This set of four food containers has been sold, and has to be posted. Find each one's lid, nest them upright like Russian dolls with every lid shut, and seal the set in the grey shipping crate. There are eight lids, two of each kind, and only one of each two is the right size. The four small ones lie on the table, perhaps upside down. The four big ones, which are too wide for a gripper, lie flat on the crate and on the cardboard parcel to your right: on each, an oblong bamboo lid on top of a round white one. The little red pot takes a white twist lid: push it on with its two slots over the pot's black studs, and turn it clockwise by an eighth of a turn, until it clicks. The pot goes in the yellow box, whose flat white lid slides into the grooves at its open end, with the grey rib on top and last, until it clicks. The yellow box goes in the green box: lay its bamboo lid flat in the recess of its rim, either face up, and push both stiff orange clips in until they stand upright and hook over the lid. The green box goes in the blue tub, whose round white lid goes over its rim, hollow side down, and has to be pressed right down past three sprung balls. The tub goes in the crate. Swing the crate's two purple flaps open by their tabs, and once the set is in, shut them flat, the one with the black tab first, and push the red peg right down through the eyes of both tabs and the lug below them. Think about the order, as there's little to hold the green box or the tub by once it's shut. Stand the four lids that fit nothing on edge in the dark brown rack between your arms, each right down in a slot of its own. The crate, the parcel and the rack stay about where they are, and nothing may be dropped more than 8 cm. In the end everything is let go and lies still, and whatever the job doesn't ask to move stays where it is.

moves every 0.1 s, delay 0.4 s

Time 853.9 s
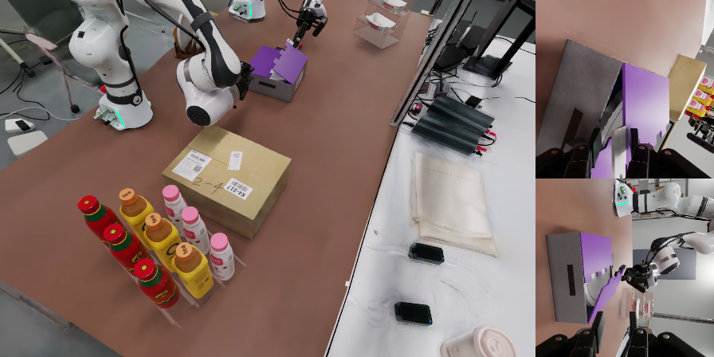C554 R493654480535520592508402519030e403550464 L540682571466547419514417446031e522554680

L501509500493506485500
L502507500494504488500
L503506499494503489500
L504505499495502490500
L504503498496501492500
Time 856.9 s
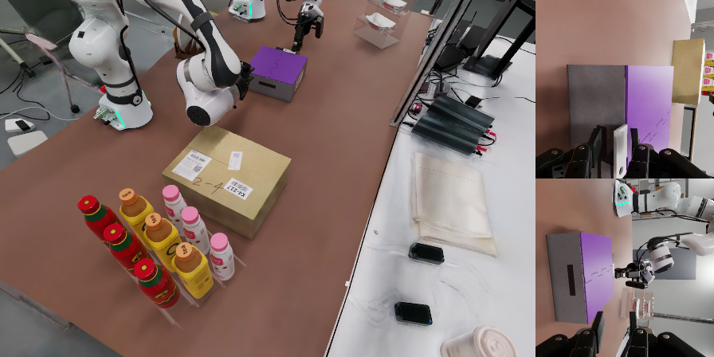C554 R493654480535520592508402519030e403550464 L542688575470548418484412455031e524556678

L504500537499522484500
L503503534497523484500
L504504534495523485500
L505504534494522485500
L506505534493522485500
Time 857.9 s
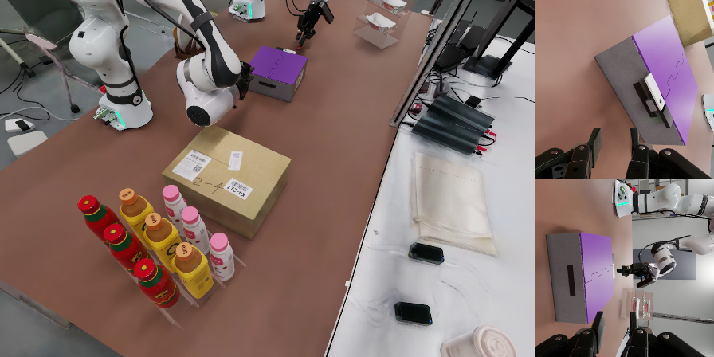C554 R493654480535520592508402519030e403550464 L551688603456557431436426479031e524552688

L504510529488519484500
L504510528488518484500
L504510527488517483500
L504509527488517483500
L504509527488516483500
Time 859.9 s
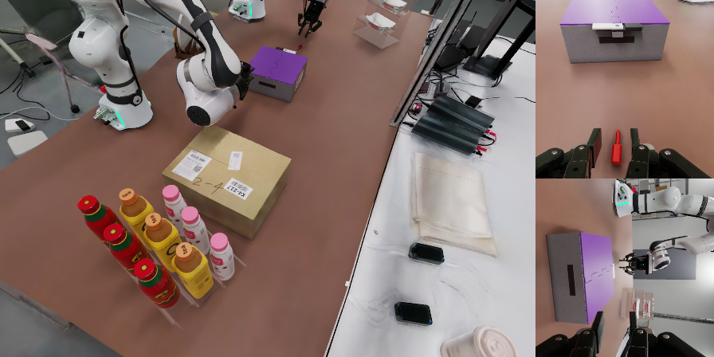C554 R493654480535520592508402519030e403550464 L557694629459557429412497548031e528552696

L500501503
L500500503
L500500502
hold
hold
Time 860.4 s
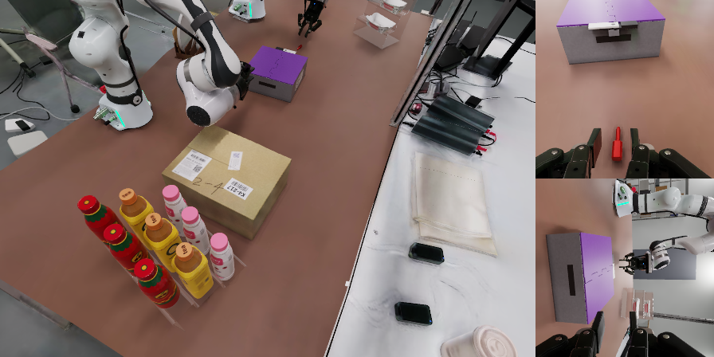C554 R493654480535520592508402519030e403550464 L558695630460557429413500550031e528552696

L498500500
hold
hold
hold
hold
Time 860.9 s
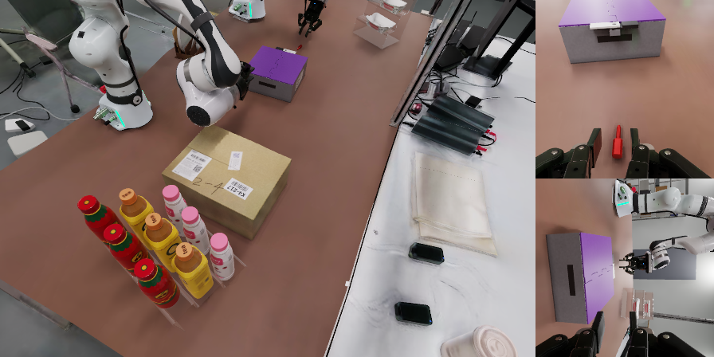C554 R493654480535520592508402519030e403550464 L558694630460557428413500549031e528552696

hold
hold
hold
hold
hold
L500511496
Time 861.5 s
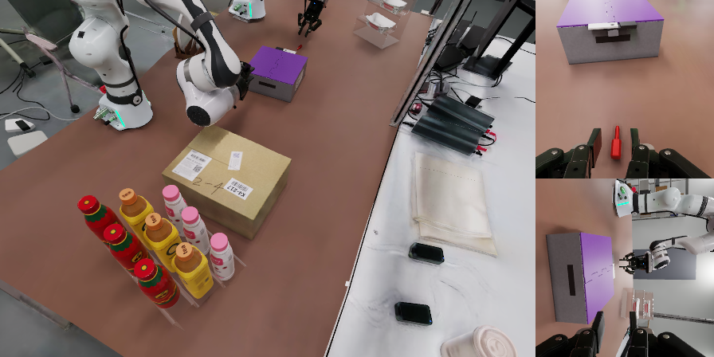C554 R493654480535520592508402519030e403550464 L557694630459557429413500550031e529552696

L500519494
L501521493
L504523491
L507523490
L508521490
L508519491501498498500
L508516492501497498500
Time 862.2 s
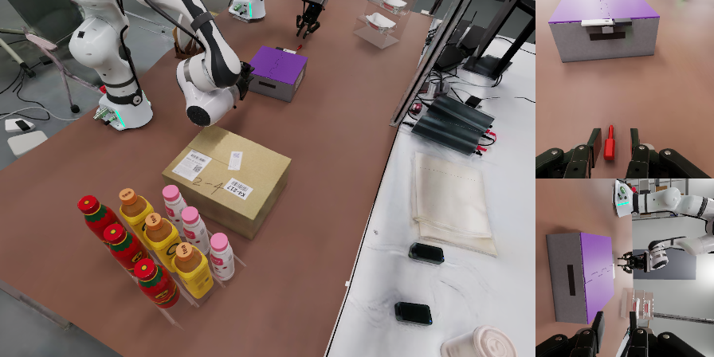C554 R493654480535520592508402519030e403550464 L555698630456556430414498552031e532554695

L508515492501497498500
L508512492501497497500
L507512492501497497500e509506501
L506512492501498497500e509507501
L507510493500497498500
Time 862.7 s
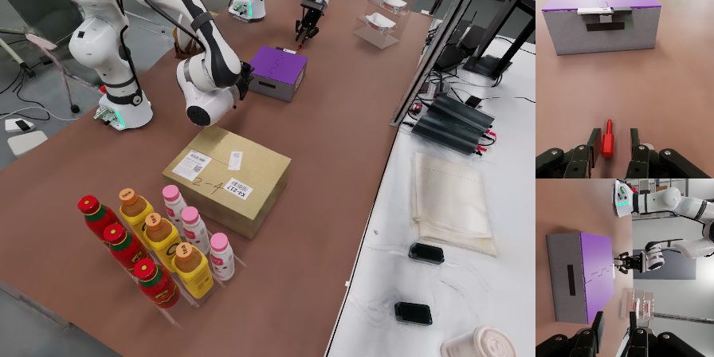C554 R493654480535520592508402519030e403550464 L555703629456556430415498552031e536557694

L508508496500497498500
L509507497500497498500
L508506497501497498500
L507505496501498497500
L507505496501498497469
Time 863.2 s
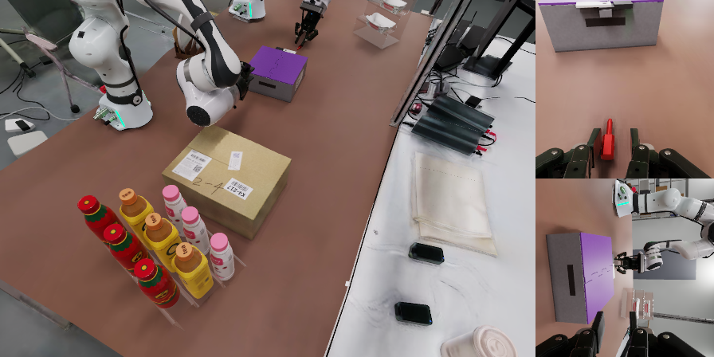C554 R493654480535520592508402519030e403550464 L554706627456556430415498552031e539559694

L506504496500498498469
L504503497500499499470
L502502499500499499485
L501502500501500500486
L500502500501500500486
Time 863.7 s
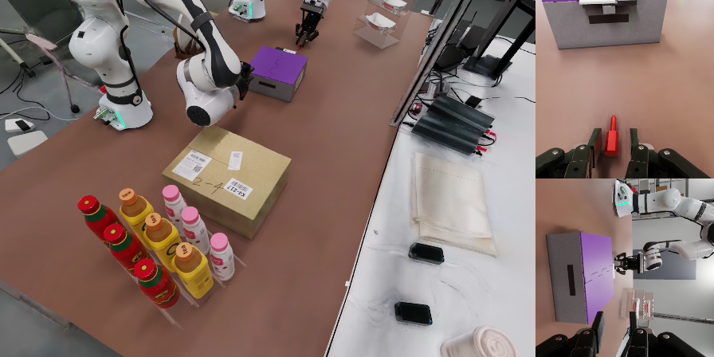C554 R493654480535521592508402519030e403550464 L556707627458557429414499551022e539559694

L500502500501500500486
L500502500
L500502500
L500502500
L500502500
L500502501
L500502501
L500502501
L500502501
L500502501
L500502501
L500502501
L500502501
L500502501
L500502501
L500502501
L500502501
L500502501
L500489501
L500476500
L499467493507499498490
L498457486513498496490
L494457478518498494490
L489459475522498492490
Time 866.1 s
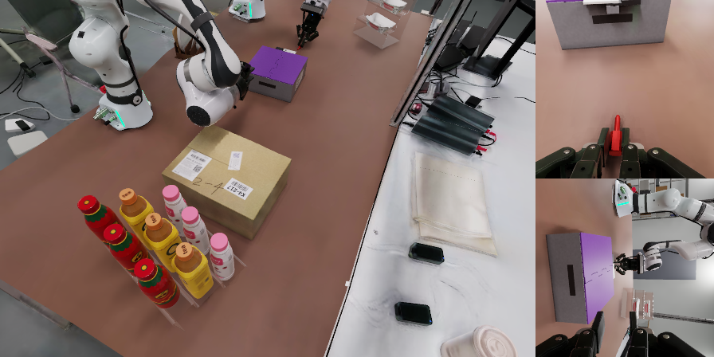C554 R493654480535521592508402519030e403550464 L557707626459557429413500550013e538559693

L485465476524498491490
L486470479525498491490
L488474481524497492490
L491477482524496492490
L495478481523496492490
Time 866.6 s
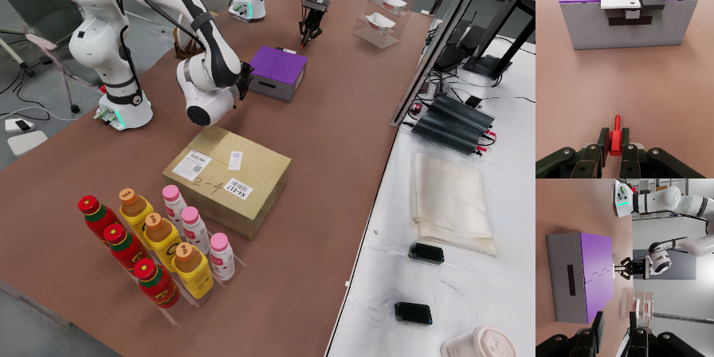C554 R493654480535521592508402519030e403550464 L559699617466572439411496546013e527553690

L497478479523496492490
L498478478523495492490
L499479479524495492490
L499480481524495492490
L499482483526495493490
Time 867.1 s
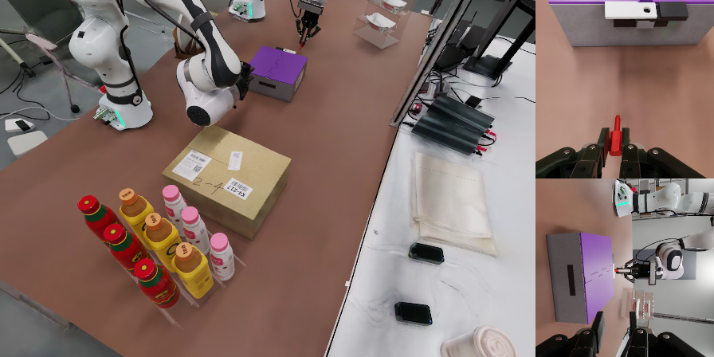C554 R493654480535521592508402519030e403550464 L555693605477591465409493541013e515549687

L500484484527494493490
L502485484527494492490
L502484484528494491490
L502483484528494490490
L499479486529494490490
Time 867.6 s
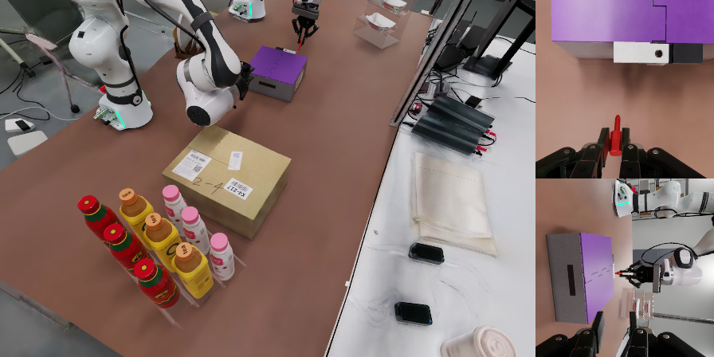C554 R493654480535521592508402519030e403550464 L551686593489599492407493535013e511549682

L497475486529494489490
L491469489529494488490
L485464490529494487490
L487469491525494488490
L492476492520495489490
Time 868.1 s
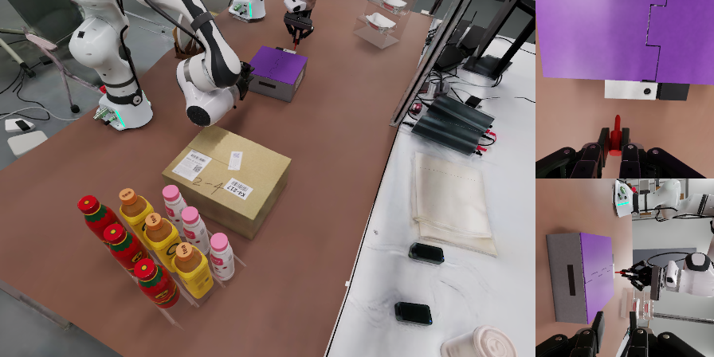C554 R493654480535521592508402519030e403550464 L544680584497597522405491528013e511556669

L501484494516495490490
L509487500513496492490
L515492502510496493490
L519494504507496494490
L520494505505497494490
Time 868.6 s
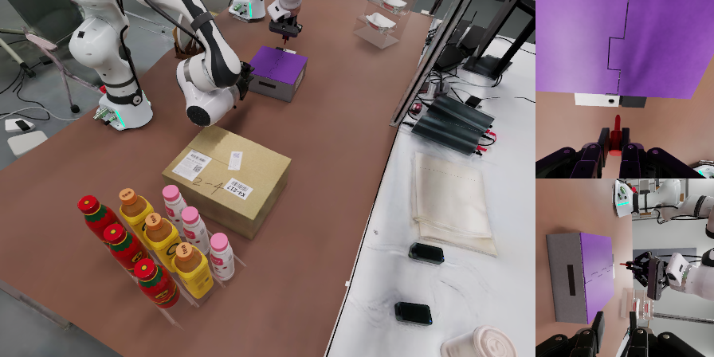C554 R493654480535521592508402519030e403550464 L530672577504588548403492523013e509568654

L519493506505497494490
L518492507505497494490
L517492507505498494490
L517492507505498494490
L517490509505498494490
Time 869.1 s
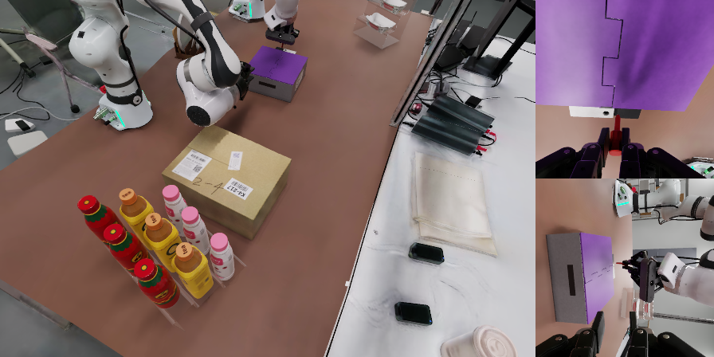C554 R493654480535521592508402519030e403550464 L528675573505585553403492521013e508576647

L519488511505497493490
L519486512505497493490
L520485512505498494490
L520485513505498494490
L520485513505498494490
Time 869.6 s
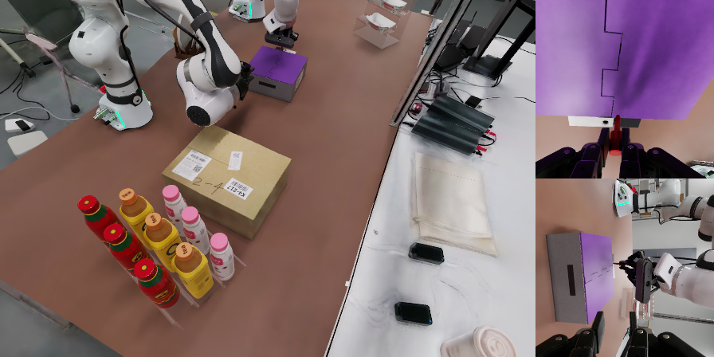C554 R493654480535521592508402519030e403550464 L527677571505585553403492521013e508578645

L516488511504498495490
L509491507503499497490
L504495504
L501498502
hold
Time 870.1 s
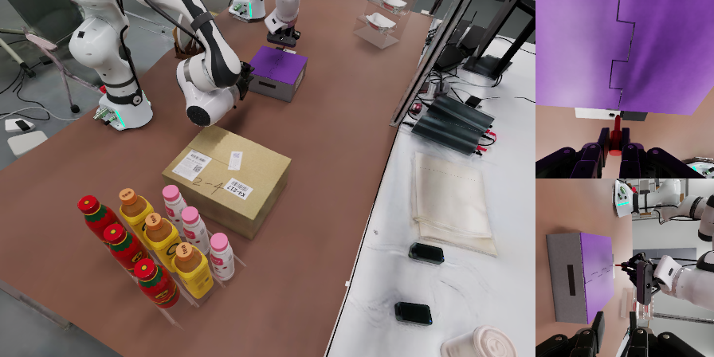C554 R493654480535521592508402519030e403550464 L530675573507583555402495520013e508578645

hold
hold
hold
hold
L499504502499500499490
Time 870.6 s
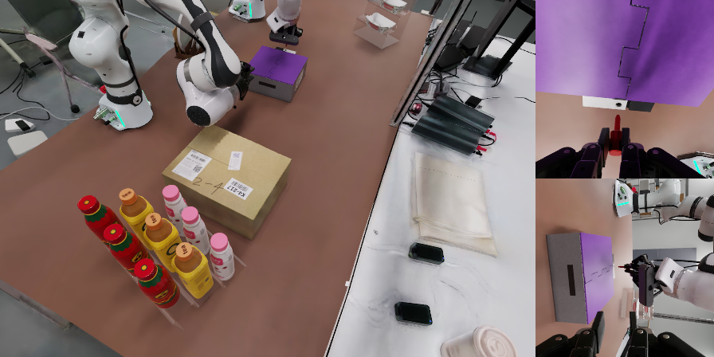C554 R493654480535521592508402519030e403550464 L532673574509582557402497519013e508578645

L500507504
L500509505499500498490
L500511505
L500510503
L500508501
L500506500
L501506500
L501505500
L501504500
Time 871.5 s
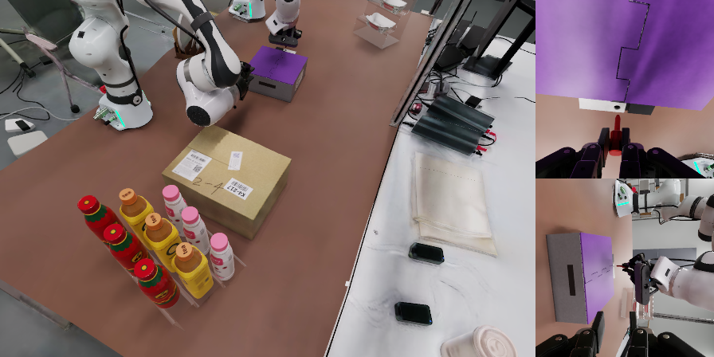C554 R493654480535521592508402519030e403550464 L532675576509581558402498519013e508578645

L501504499
L501503499
L501504500
L501503502
L501502502
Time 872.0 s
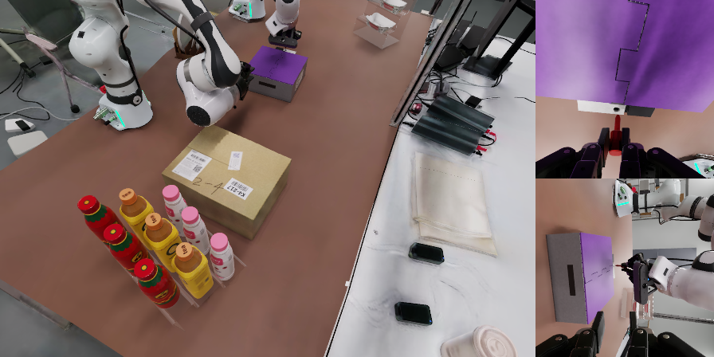C554 R493654480535521592508402519030e403550464 L532676576510581557402498519013e508578645

L500502502
L500502501
L500502501
L500503501
L500503501
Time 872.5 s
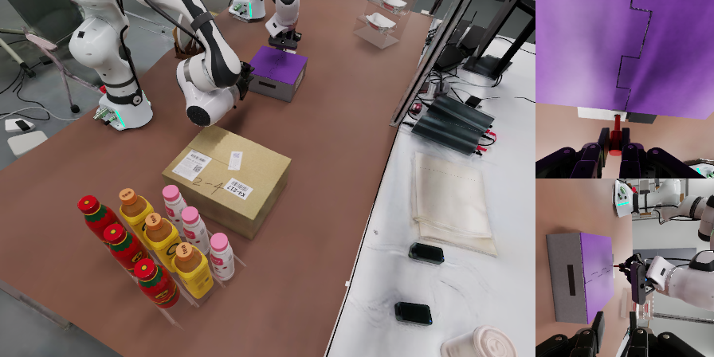C554 R493654480535521592508402519030e403550464 L532679575510582556402499519013e508578645

L500502501
hold
hold
hold
hold
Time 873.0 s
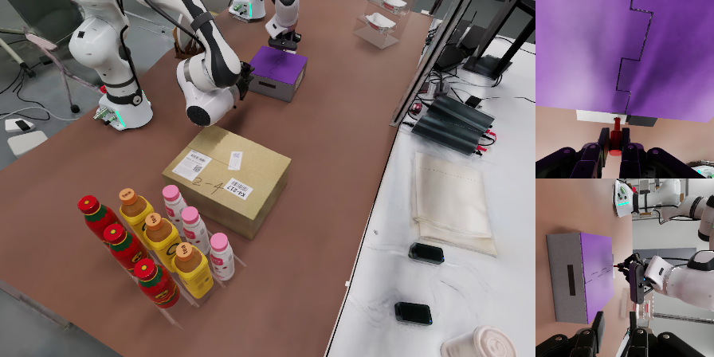C554 R493654480535521592508402519030e403550464 L532680576510582556402499519013e508578645

hold
L500502500
L500504500
L500506500
L499508500
L499509500
L499509500
L499510500
L499510500
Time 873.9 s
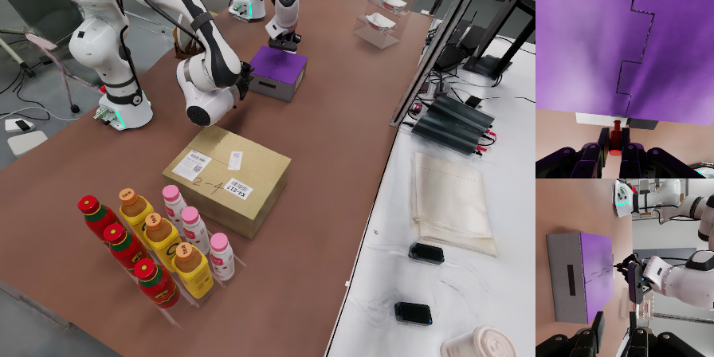C554 R493654480535521592508402519030e403550464 L532681576510582556402499519013e508578645

L499511500
L499512500
L499510500
L499508500
L499507500
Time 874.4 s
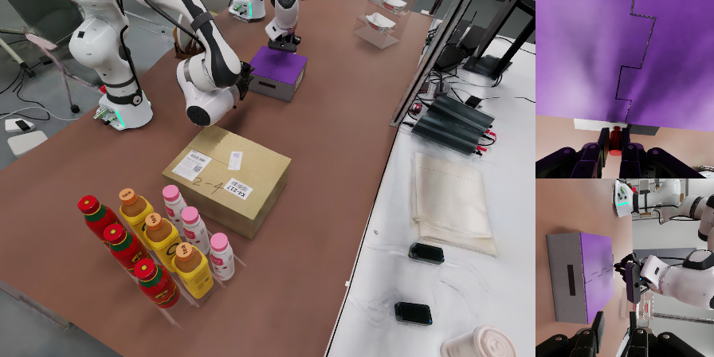C554 R493654480535521592508402519030e403550464 L532683576510583555402499519013e508578645

L499507500
L499507500
L499506500
L499506500
L499506500
L499506500
L499506500
L499506500
L499506500
L499506500
L499506500
L499506500
L499506500
L499506500
L499505500501499500514
L499504500
L499503500501500500516
L500500499501500500510
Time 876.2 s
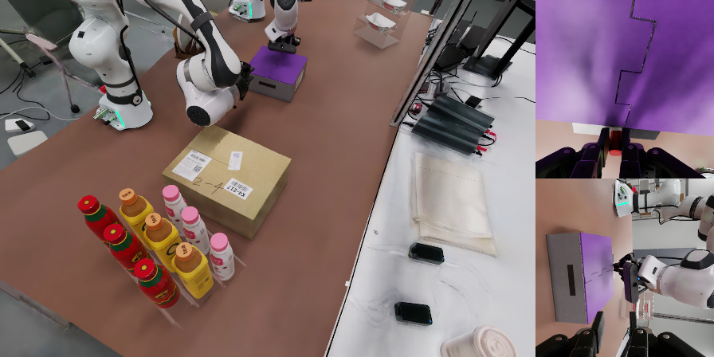C554 R493654480535521592508402519030e403550464 L532684576511583555402499520013e508579645

L500500500
hold
hold
hold
L500491498
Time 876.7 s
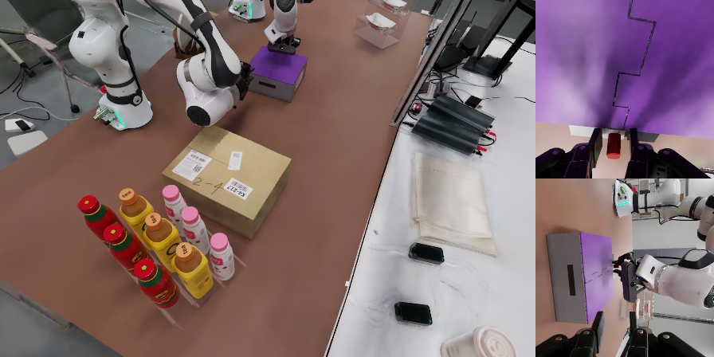C554 R493654480535521592508402519030e403550464 L532685576511582556402500519029e508579644

L499481495
L499471493
L499462491
L498452490
L498444490
L498436491
L498430492
L498445495
L498462497499502502500
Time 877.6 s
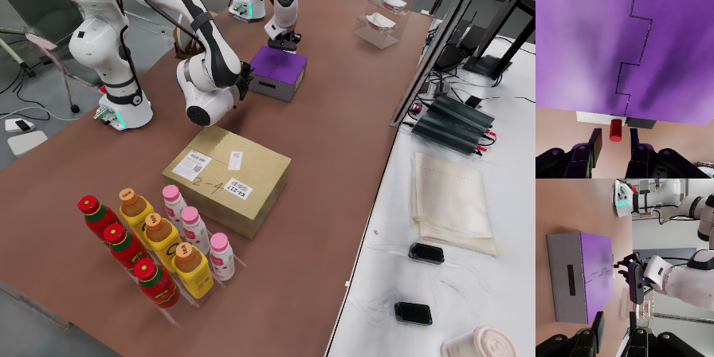C554 R493654480535521592508402519030e403550464 L532678574511582557402501518030e507579644

L498478500499502503500
L498487502500501503500
L498489503501501503500
L498489503501501503500
L497489501500501503500
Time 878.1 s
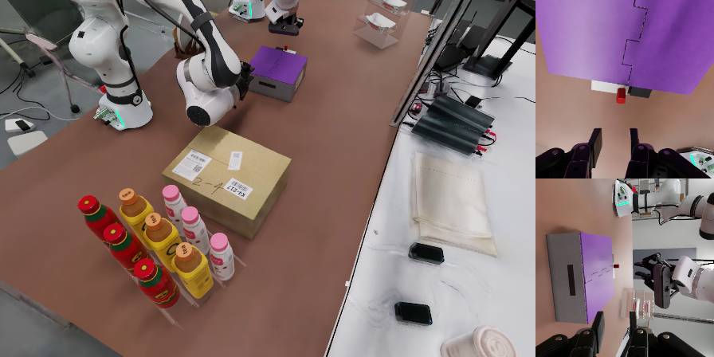C554 R493654480535521592508402519030e403550464 L532662571512582556402502518030e505577645

L497491500
L497493500
L498496501
hold
hold
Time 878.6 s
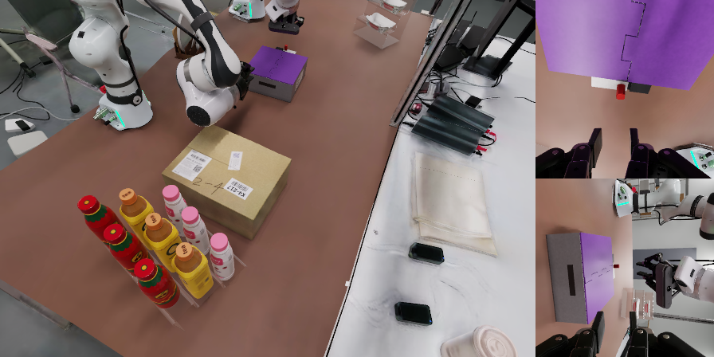C554 R493654480535521592508402519030e403550464 L532661572511582556402501519030e505577645

L500502501
L500502501
L500502501
L500502501
L500502501
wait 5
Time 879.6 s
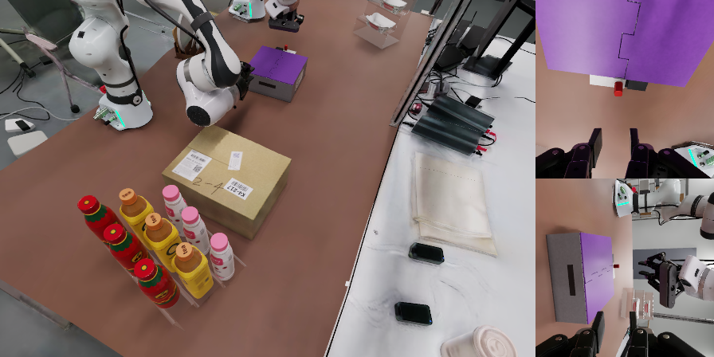C554 R493654480535521592508402519030e403550464 L531659572510582556402499519030e505576645

hold
hold
hold
hold
hold
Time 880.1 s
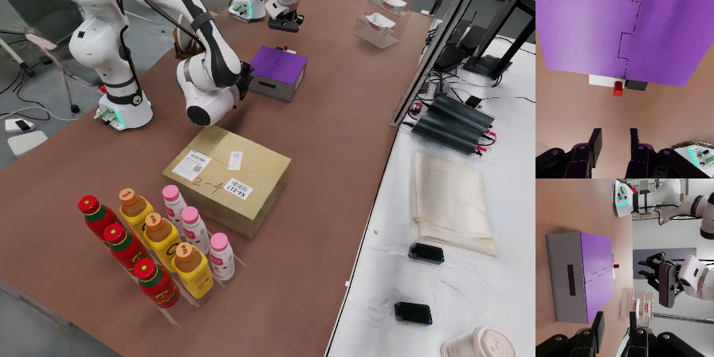C554 R493654480535521592508402519030e403550464 L531659572510582556402499519030e505576645

hold
hold
hold
hold
hold
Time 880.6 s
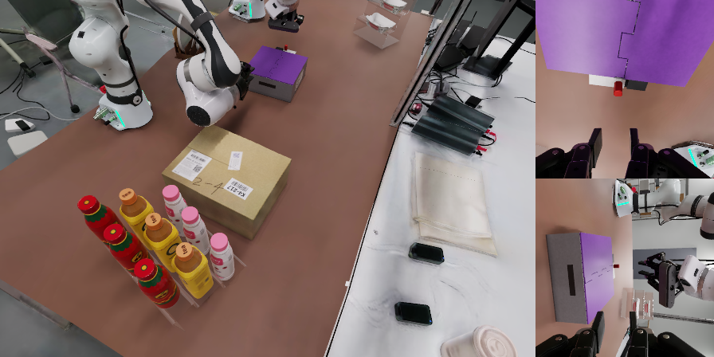C554 R493654480535521592508402519030e403550464 L531659572510582556402499519030e505576645

done
